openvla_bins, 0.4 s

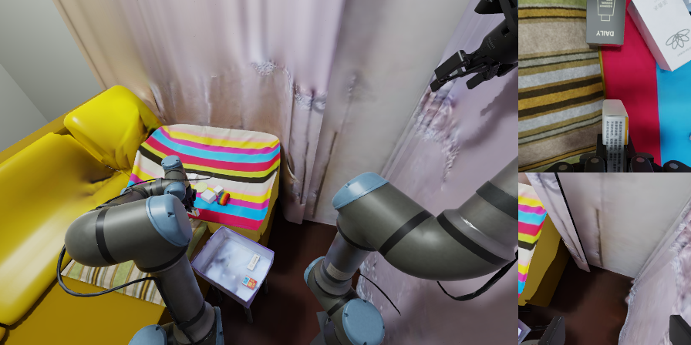R 465 -207 535, -1 28 96, 100 -8 4, 88. L -340 181 1097, 3 71 70, 34 -67 66, 16. Camera 977, -3 -71 -71

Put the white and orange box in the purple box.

128 128 128 128 128 128 255 185 146 88 132 225 225 46
